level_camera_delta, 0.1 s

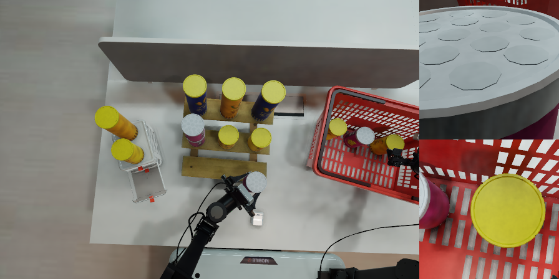R 668 892 120, 6 86 51, 99 2 -15, 87. L 152 921 21, 79 13 60, 61 -2 -80, 67. Camera 1079, -1 98 19, 100 1 0

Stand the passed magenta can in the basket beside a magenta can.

R453456468499478503501 L496475452501521499459
